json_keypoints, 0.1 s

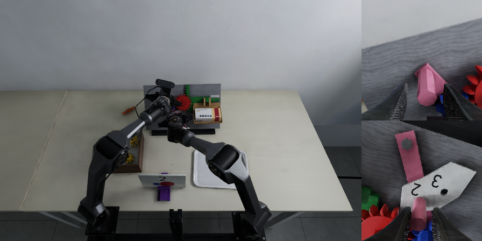R 459 18 134, 78 5 -63, -21 96 -19, 25. L 519 73 207, 76 6 -65, -11 -97 -21, 41. Camera -168 -41 1030, 56 3 -83, 4 -100 -1
{"right": {"points": [365.4, 11.9, 209.7, 463.5, -3.8, 138.7, 453.8, 39.8, 130.2]}, "left": {"points": [427.4, 65.9, 285.1, 515.3, 43.0, 201.1, 521.8, 102.1, 213.7]}}

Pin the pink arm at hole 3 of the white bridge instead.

{"right": {"points": [376.8, 10.6, 203.0, 475.1, -4.9, 132.4, 465.6, 38.0, 123.8]}, "left": {"points": [435.1, 65.8, 278.9, 523.0, 42.1, 195.0, 530.3, 101.5, 208.2]}}
